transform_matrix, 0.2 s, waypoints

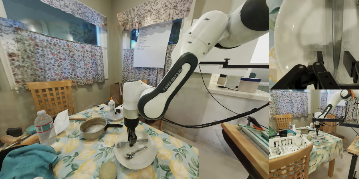R 658 84 29, 0 0 -100, -63 78 0, 36. Camera 497 429 434, 38 -89 -26, -91 -41 4
matrix: -0.779 -0.627 0.000 0.658 -0.627 0.779 0.002 0.084 -0.001 0.001 -1.000 0.029; gripper: 0.036

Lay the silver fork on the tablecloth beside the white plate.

matrix: -0.781 -0.624 -0.003 0.657 -0.624 0.781 0.002 0.083 0.001 0.003 -1.000 0.030; gripper: 0.032
